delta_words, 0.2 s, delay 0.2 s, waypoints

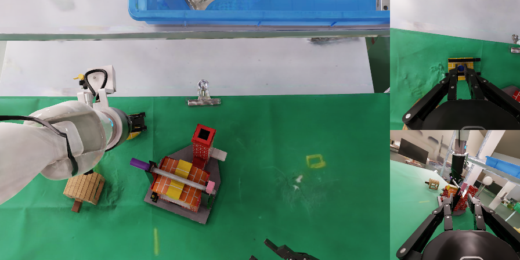R 114 725 37, -76 -1 65, 59 -42 69, 34. L -154 845 312, 0 92 39, 99 -6 14, 14. Camera 891, 0 94 33, 100 0 0

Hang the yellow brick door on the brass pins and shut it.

R right 0 tipaway 0 open 1 L right 5 up 57 near 14 tipnear 4 ccw 4 tipright 4 close 14
